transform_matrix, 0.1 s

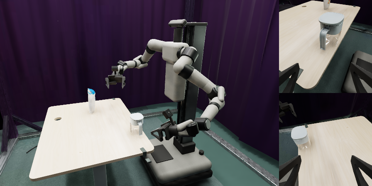R 474 -19 238, 23 88 -42, 97 -25 1, 89. L 327 360 100, 47 -81 -34, -86 -50 0, 89. Base. Camera 691 1115 614, -31 -89 -34, -95 33 0
right matrix: 0.100 0.969 0.228 0.474 0.411 -0.249 0.877 -0.019 0.906 0.006 -0.423 0.238; gripper: 0.089
left matrix: 0.171 -0.864 0.474 0.327 -0.299 -0.504 -0.810 0.360 0.939 -0.004 -0.345 0.100; gripper: 0.089
base: 0.000 0.000 0.000

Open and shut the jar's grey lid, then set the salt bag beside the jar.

left matrix: 0.170 -0.864 0.474 0.327 -0.301 -0.503 -0.810 0.360 0.938 -0.004 -0.346 0.100
base: 0.008 0.006 0.000
